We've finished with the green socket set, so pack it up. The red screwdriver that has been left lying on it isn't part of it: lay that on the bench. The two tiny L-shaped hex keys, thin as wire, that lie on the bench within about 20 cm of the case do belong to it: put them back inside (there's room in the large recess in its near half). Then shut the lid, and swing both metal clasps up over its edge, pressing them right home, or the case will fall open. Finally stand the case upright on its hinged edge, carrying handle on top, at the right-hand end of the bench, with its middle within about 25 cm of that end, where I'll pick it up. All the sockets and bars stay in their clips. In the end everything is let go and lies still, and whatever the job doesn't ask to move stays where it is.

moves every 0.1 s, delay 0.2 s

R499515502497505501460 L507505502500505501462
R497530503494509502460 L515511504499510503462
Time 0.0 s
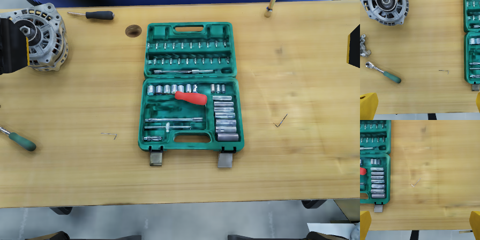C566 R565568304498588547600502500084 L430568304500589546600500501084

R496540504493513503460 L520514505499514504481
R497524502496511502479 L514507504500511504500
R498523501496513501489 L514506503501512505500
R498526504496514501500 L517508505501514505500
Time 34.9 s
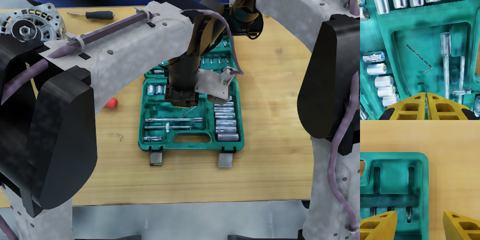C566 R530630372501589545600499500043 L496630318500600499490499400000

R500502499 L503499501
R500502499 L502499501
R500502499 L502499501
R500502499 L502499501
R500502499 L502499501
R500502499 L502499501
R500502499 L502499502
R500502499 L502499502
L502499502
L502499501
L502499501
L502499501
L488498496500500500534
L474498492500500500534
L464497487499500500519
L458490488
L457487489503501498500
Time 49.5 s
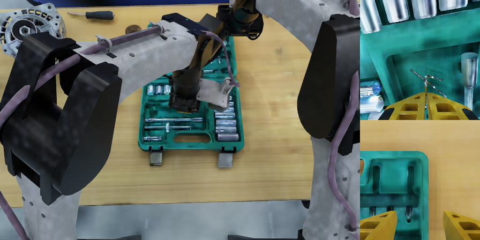C566 R530630371501589545600499500043 L498641320501600500485500401001

L494508494498500502508
L495508494
L494508494
L495508494
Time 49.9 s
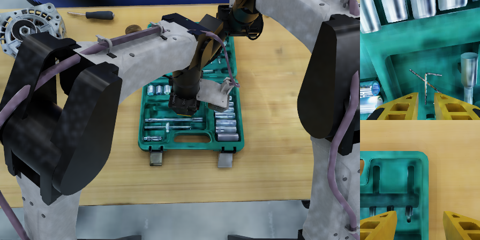C566 R530630371501589545600499500043 L498641320501600500486500401013

L495508494
L495508494
L495508494
L495507494
L495492495
L496474497
L498460501
L497451516505499494495
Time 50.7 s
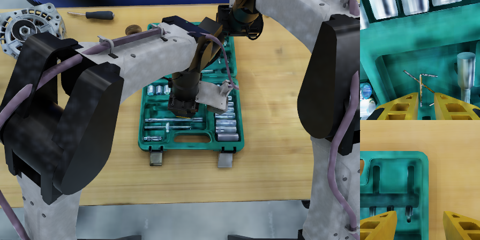C566 R530630371501589545600499500043 L496642317498600495486495401013

L492448525507498490495
L491455523507498490495
R502506505 L483462529507497487495
R504511510 L479471531507497485500
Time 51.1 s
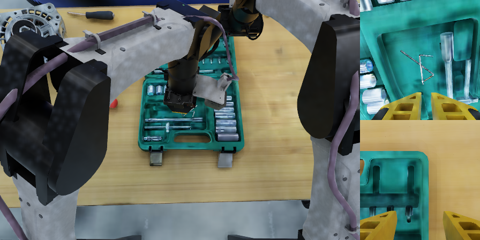C566 R530630371501589545600499500043 L493633320500600495489495401005

R506516514 L473474532506496483500
R506520516 L471476534507496482500
R505523516 L472477531506497482500
R504522515 L473478530506498482500
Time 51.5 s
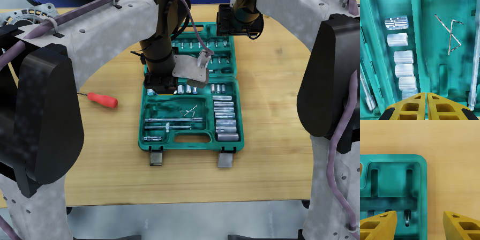C566 R531632374501589545600500499043 L484631329512599498497499400000

R502515512 L484479520505500486500
R501513509 L485480524506500486500
R500512508 L482480529507499485500
R500515507 L478481535507497483500
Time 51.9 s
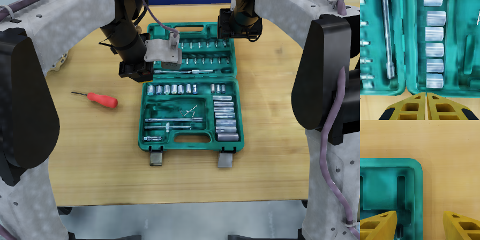C566 R532636375501589545600499499043 L475629335524597500503500400000

R501516505 L481488527505498487500
R501520503 L481491526504499487500
R501522502 L480490528505499486500
R501524501497499499500 L479488531505498485500
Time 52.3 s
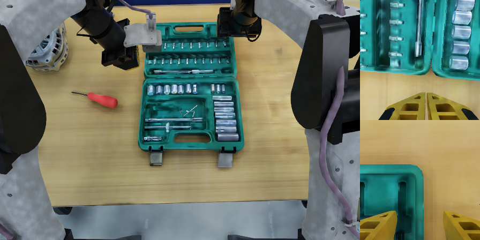C566 R532636377500588547600500499043 L467627344536593506509503400000

R502524499496499499500 L480489524505498488500
R502525498496499499500 L484489521505499489500
R502524498496500499500 L488488518505500489500
R502523498496500499500 L489488518504500490500
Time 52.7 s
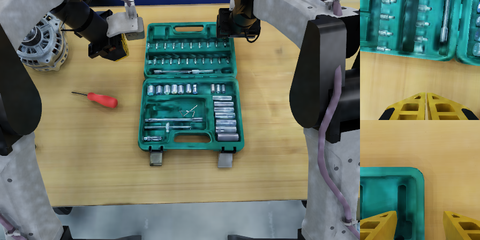C566 R531638378500588547600500500043 L459627351545589509514503401000

R502525497496500499500 L488489516504499491500
R502524497496500499500 L488490515504499492500
R502524497496500499500 L491490512504500493500
R502524496496500499500 L493490511504500494500
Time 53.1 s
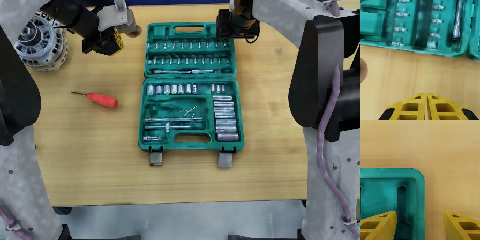C566 R531638378500588548600500500043 L456626355551585511517503401000

R502525496496500499500 L493490511504500494500
R502525495495500499500 L492490511504500494500
R503525495495500499500 L491490511504500495500
R502524495495500499500 L492491508504500496500
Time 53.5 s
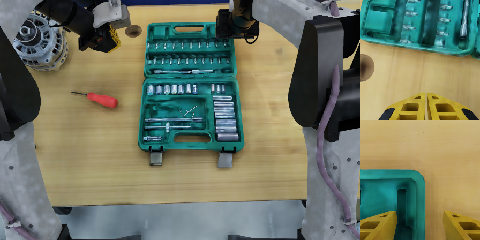C566 R531639378500588548600500500043 L455626358554583512518503402000

R502523495495500499500 L495491506504501496500
R503523495496500499500 L497491505504501497500
R503523495496500499500 L497491505504501497500
R502523495495500499500 L497492505504501498500
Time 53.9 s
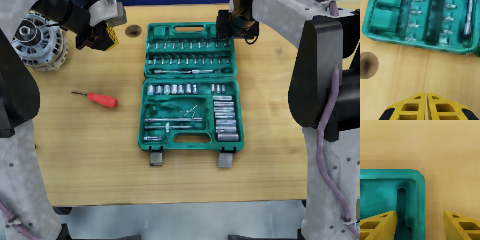C566 R531639378500588548600500500043 L454626358555582513518503402000

R502520496496500499500 L496492505504501498500
R503520496496500499500 L497492505504501498500
R502520496496500499500 L497492505504501498500
R502520496496500499500 L496492505503501498500
R502520496496500499500 L496492505503501498500
R502520496496500499500 L496492505504501498500
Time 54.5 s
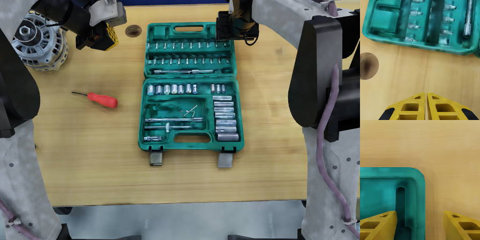C566 R531640378500588548600500500043 L454626358555582513518503402000

R502520496496500499500 L496492505504501498500
R502520496496500499500 L497492504504500498500
R502519496496500499500 L497492504504500498500
R502519496496500499500 L496492503503500498500
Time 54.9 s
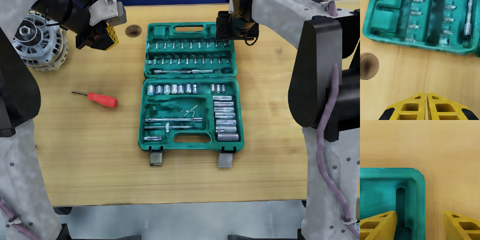C566 R531640378500588548600500500043 L454626359555582513518504402000

R502518496496500500500 L497493502502500498500
R502518495495499500500 L497492502502500498500
R502518495495499499500 L497492502502500498500
R501518495496500499500 L497492502502500498500
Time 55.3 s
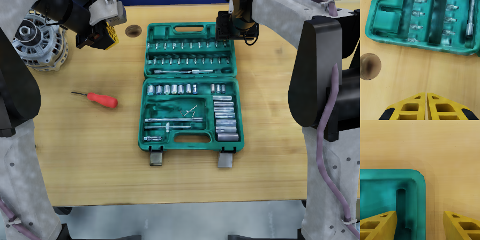C566 R531640378499588548600501500043 L454626359555582513518504402000

R502518495496500499500 L497492502503501498500
R502518495496500499500 L497492502503501498500
R502518495495500499500 L497493502503500498500
R502518495495500499500 L497493502502500498500
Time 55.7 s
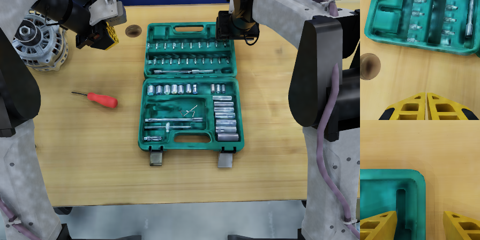C566 R531640379499588548600501500043 L454625359556582513518504402000

R502518495496500499500 L497493502502500498500
R502518495496500498500 L497493502502500498500
R501514497495500498495 L502494509503497492500
R501510500495500498495 L507496517504494485500
R501509500496500498487 L511498521504492480500
R502509499497500498490 L514504517500490477500
R503509498497500498486 L515508513497490475500
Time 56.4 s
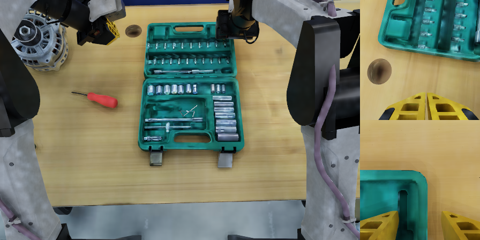C566 R531640379498588547600502500034 L455624365562575522522511403000

R503509498498501497490 L516508512495490474500
R504509498498501497484 L516506511494490474500
R503506498498500497489 L515505511494490474500
R504506498498501497482 L511504503492493480500
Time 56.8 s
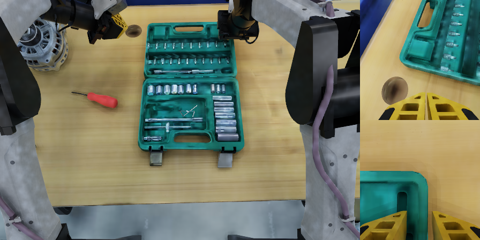C566 R530641379497589546600503501019 L460626373574559532533511406000

R503506498498501497482 L507505495490496486500
R503506498498501497482 L503503493492498492500
R503506498498501497490 L501503495495499495500
R504506498498501497490 L501503496497500496500
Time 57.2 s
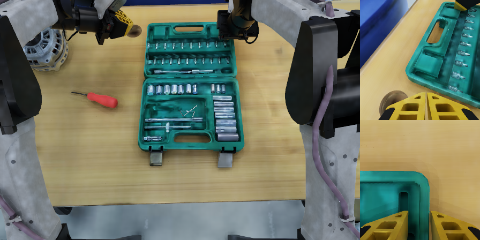C566 R530641379497589546600503501019 L463626375580549535540502408000

R504506498498501497490 L500503496498500497500
R504506498498501497490 L500503496498500498500
R503492502501501497490 L500504496
R502478506503501497490 L499503496
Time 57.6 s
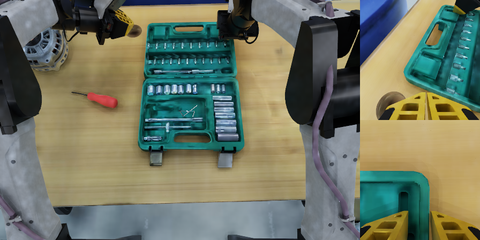C566 R530641379497589546600503501019 L463626375580548535540500408000

R503465505511502497490 L499503496
R503451505519502497490 L499503496
R505444500524502497490 L499503496
R505437498527502496490 L499503496
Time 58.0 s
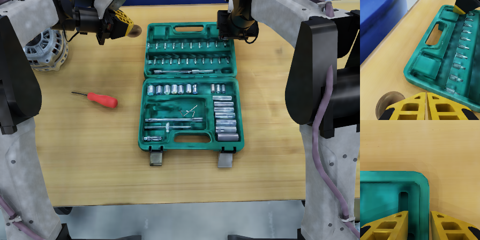C566 R530641379497587550600503500019 L463626375580548535540500408000

R505433495528502496490 L499503497
R505434491527502495490 L500503497
R505437488527502495490 L499503497
R504438486527502496490 L499503497
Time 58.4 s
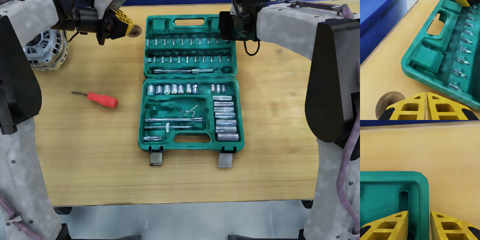C566 R531632378498571570600503500019 L463626375580548535540500408000

R503441483527501496490 L499503497
R503444480526502496490 L499503497
R502449478524502496490 L499503497
R502454479521501496490 L500503496
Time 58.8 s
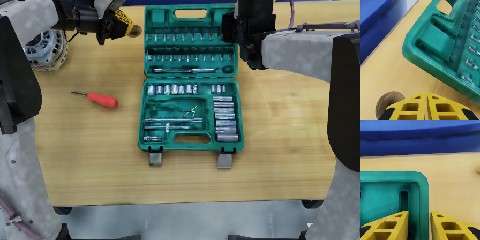C566 R531622374499550587600503500019 L463626375580548535540499408000

R500459481518501496490 L500502497
R499464486513500496490
R499467487511500496490
R498467488511500496490
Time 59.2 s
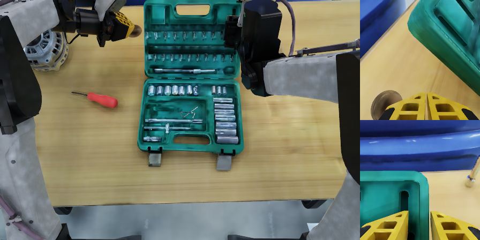C566 R532617370500534594600503499019 L463627374581548534540498408000

R497467487512500496490
R497469487512500496490
R498469486511500496490
R498470486511500496490
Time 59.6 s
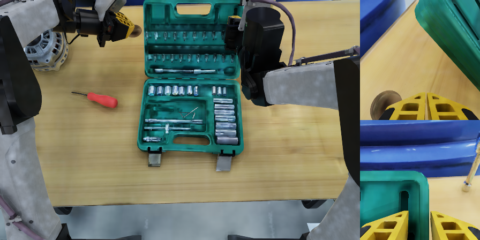C566 R532614368501526597600502499019 L463627373581548534540497408000

R497472489509500497490
R497475491506500497490
R497476493505500497490
R497476493505500497490
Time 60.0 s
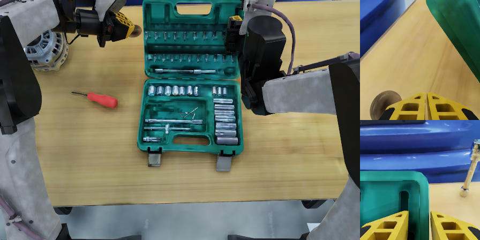C566 R532613366501521598600502498019 L463627373581548534540497408000

R497476493505499497490
R497476493505499497490
R497476493505499497490
R497476493505499497490
R497477493504499497490
R497476494504499497490
R497476494504499497490
R497476494505499497490
R497476494505499497490
R497476494504499497490
R497476494504499497490
R497476494505499497490
R497476494505499497490
R497476494504499497490
R497476494504499497490
R497476494505499497490
R497476494505499497490
R497476494504499497490
R497476494504499497490
R497476494505499497490
R497476494505499497490
R497476494504499497490
R497476494504499497490 L514502499503500493500
R497476494505499497490 L529505497506500486500
R497476494505499497490 L528505491500501486500
R497476494504499497490 L538500487496502483500
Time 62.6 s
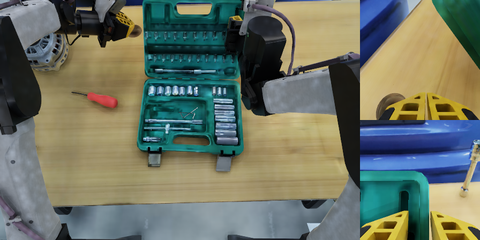C566 R532613366501521598600502498019 L464629376582540540541506409000

R497476494504499497490 L545494492502502480500
R497476494505499497490 L537497490497502483500
R497476494505499497490 L524496480487502489500
R496476494505499497490 L513490474487502494500
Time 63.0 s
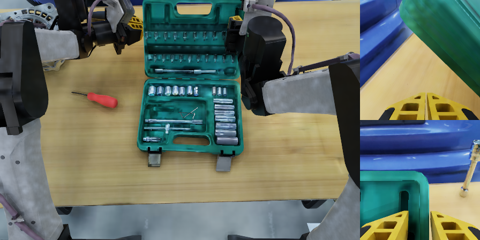C566 R533613366502521598600502498019 L474628375588522543541510410000

R491478484503499497514 L513475473494503497500
R486479473502499497512 L514455476500504498500
R485473462502498498510 L515449477504505498500
R489460460504499500500 L515453476504506498500
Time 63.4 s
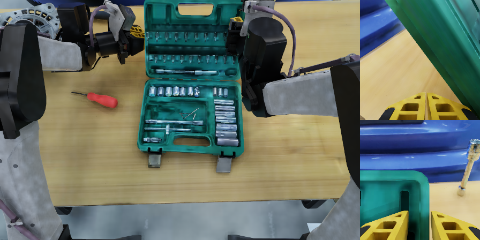C566 R532615362502524597600499498029 L474628368587525542545495411000

R497450461506501501500 L513465476502505499500
R498452460507502502500 L508474475
R498461457506502503500 L506478473
R499470458505501503500 L506478474
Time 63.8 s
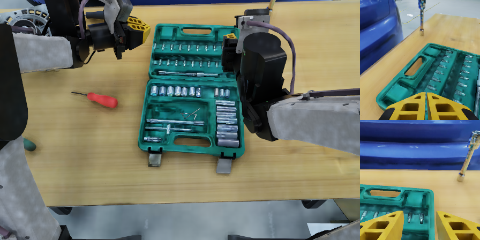C566 R529610349500527596600496501029 L476616360589522539541496409000

R500476458504502503500 L505479473
R500480458504502504500 L505482471
R499483461505502504500 L504485472
R500488462505502505500 L504488470
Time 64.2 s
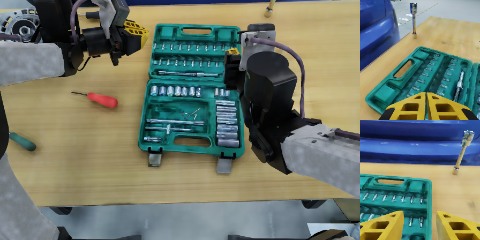C566 R529609335500529596600495501029 L477611351590522539541496409000

R501494461504503504500 L503491467
R501494467504503504500 L503493472
R502495474503503505500 L488493484503501500500
R502497478501503505500 L473495494503500500500
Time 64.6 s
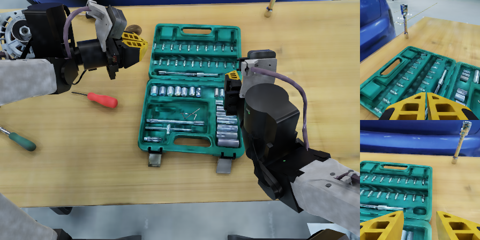C566 R528612323500531595600494502029 L477609340590522538540495409000

R502501478500503505500 L461497497503500501500
R501495484502503506500 L470494499506501501500
R501499483500503506500 L472487501510501503540
R500504480496503506500 L469484501509500504540
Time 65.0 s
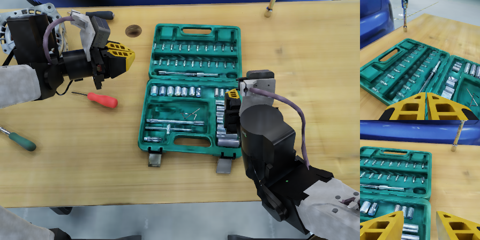C566 R529617316501536593600494501029 L466611337589523539543488410000

R500503482497502506500 L471484501510500504532
R499502481497503507500 L476482498510495508511
R499506477496503507500 L484484491505491511505
R498509473496503507500 L486488483498486513500
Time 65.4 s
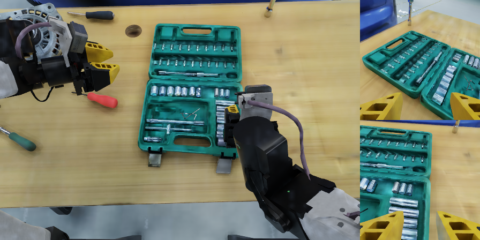C566 R529623310502546589600492502029 L458611335588525541545486412049

R499508474497503508500 L484499479492482513500
R499507476497504508500 L482507480488480513500
R499507478497504508500 L480509480486478513500
R498507480496504508500 L479509480485478513500
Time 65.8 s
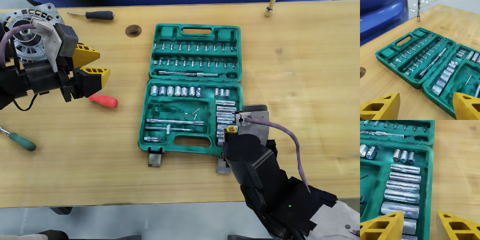C566 R529632299502557582600492503029 L454607327578536552558490419050

R498507482495505507500 L478508480485477513500
R497503484498504507500 L477508480486477513500
R496499486500504508500 L477509480486477513500
R496497483501503507500 L477509479485476513500
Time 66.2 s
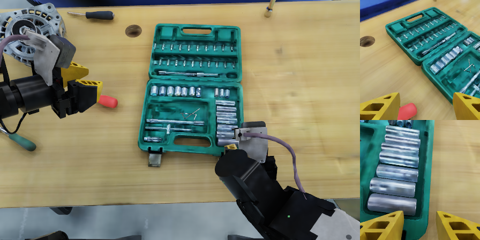C566 R530638292504566575600492502029 L450607318562552559574486435050

R497498479501502506500 L477510478485476513500
R495497476502502506540 L476509478485476514500
R492491479505504508540 L477509477485477514500
R484486485507506509526 L479508480487479513500
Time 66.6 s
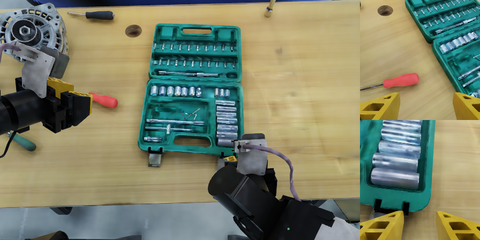C566 R529640284504570572599490504049 L445608310542567562588486455050

R479485490506506510508 L480506484490482511500
R474483494506505511500 L483505488491485510500
R473478499508506513500 L486505490492488508500
R477478503508505512500 L490502494495492507500
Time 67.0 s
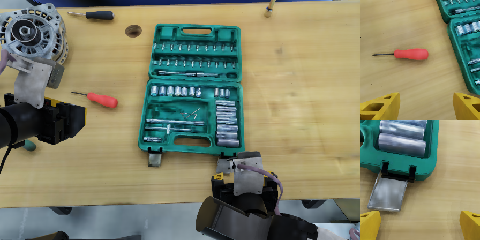C566 R527641277506570571599487504075 L441610303525577559596490473050

R483480506507505511500 L490499495497492507500
R487482507507504510500 L491499494496493507500
R487482506506502509500 L491499493496492506500
R488483506506502508500 L491499493496492506500
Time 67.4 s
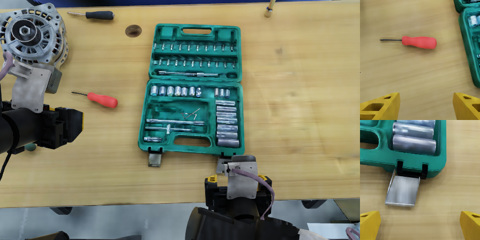C566 R525640276506569572600491501075 L439611301517581556598493480050

R487483506506501508500 L491497494496492507500
R487483506506501508500 L491497494496492507500
R487483506506501508500 L491496497497494506500
R487483506506501508500 L492493500500496505500
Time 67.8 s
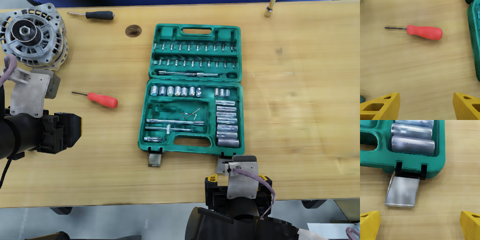C566 R525640276506569572600491500075 L437613297511585552599495488050

R487483506506501508500 L494492502501497504500
R487483506506501508500 L495492503501498504500
R487483506506501508500 L496493503501499504500
R489484505505501507500 L496493503501499504500
